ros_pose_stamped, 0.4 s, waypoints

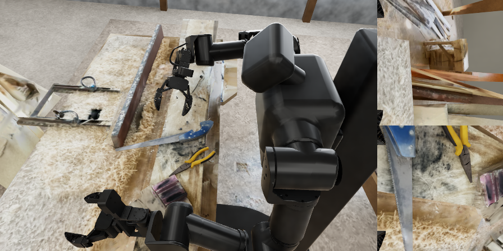R 361 -222 100, 16 63 -76, 93 17 34, 100. L 582 244 102, 96 -11 -26, -12 -99 -2, 105. Camera 202 581 885, 7 -69 -72, -99 -10 0
right_pose: {position: {x: 0.3609, y: -0.2222, z: 0.1000}, orientation: {x: -0.558, y: -0.755, z: -0.320, w: 0.131}}
right_gripper: {position: 0.1001}
left_pose: {position: {x: 0.5816, y: 0.2444, z: 0.1018}, orientation: {x: 0.792, y: -0.053, z: 0.607, w: 0.029}}
left_gripper: {position: 0.1052}

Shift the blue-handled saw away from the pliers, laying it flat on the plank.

right_pose: {position: {x: 0.3312, y: -0.2071, z: 0.1017}, orientation: {x: -0.303, y: -0.922, z: -0.213, w: 0.115}}
right_gripper: {position: 0.0893}
